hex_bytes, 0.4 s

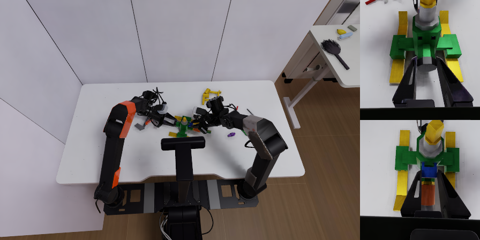R 73 849 451, -70 69 18, 25 0 97, 23. L -19 878 475, 89 38 -24, -26 0 -97, 29. Camera 921, 1 87 49, 100 -1 0

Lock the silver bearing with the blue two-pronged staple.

82E802844800800800CE6800800800800800800C05
